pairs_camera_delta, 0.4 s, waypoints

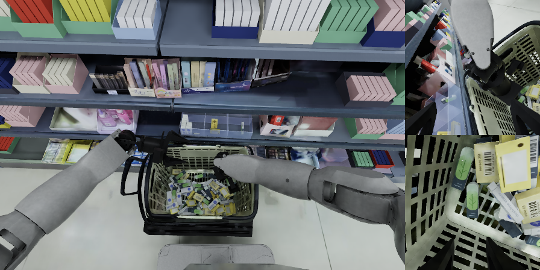R 117 189 967, 16 40 90, -93 37 0, 32. L -64 59 724, 97 19 17, -22 95 21, 75. Base. Camera 1260, 0 -50 -87

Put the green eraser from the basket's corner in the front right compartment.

R: position x=+11 y=+31 z=+64 rotation rx=-0.4 ry=+0.3 rz=+0.6 grip=+2 | L: position x=+0 y=+0 z=+0 grip=+2 | base forward=+0 left=+0 turn_left=+0.0
